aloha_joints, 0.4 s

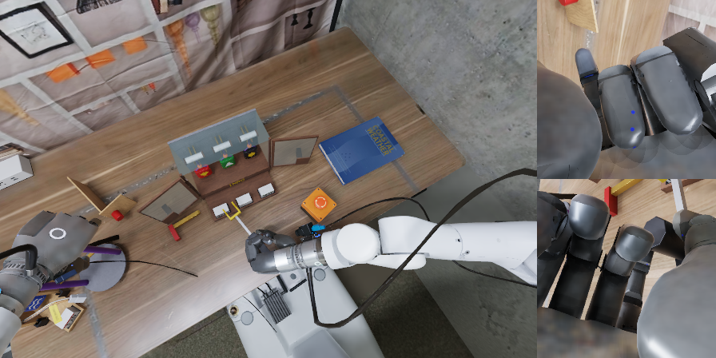R joints -33 -58 -48 -135 -128 40 -8, 431 11 111, 86 19 -48, 24 -97 4, 20, tips -46 -144 237, -45 -175 237, -11 -127 172, 11 -127 167, 23 -134 139. L joints 29 64 13 -109 42 -35 -50, 561 323 255, 26 52 -82, 89 -45 0, 41, tips -75 139 221, -75 192 222, -32 148 128, -13 151 125, 2 166 111. Camera 351 12 776, 29 -16 -94, -47 -88 0
[0.501, 1.117, 0.224, -1.902, 0.738, -0.611, -0.881, 0.43, -0.075, 0.139, 0.221, -0.075, 0.192, 0.222, -0.032, 0.148, 0.128, -0.013, 0.151, 0.125, 0.002, 0.166, 0.111, -0.578, -1.007, -0.843, -2.351, -2.226, 0.690, -0.144, 0.21, -0.046, -0.144, 0.237, -0.045, -0.175, 0.237, -0.011, -0.127, 0.172, 0.011, -0.127, 0.167, 0.023, -0.134, 0.139]

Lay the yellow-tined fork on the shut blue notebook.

[0.501, 1.117, 0.224, -1.902, 0.738, -0.611, -0.881, 0.47, -0.075, 0.139, 0.221, -0.075, 0.192, 0.222, -0.032, 0.148, 0.128, -0.013, 0.151, 0.125, 0.002, 0.166, 0.111, -0.737, -1.179, -0.678, -2.500, -2.036, 0.627, 0.102, 0.00, -0.046, -0.144, 0.237, -0.045, -0.175, 0.237, -0.011, -0.127, 0.172, 0.011, -0.127, 0.167, 0.023, -0.134, 0.139]
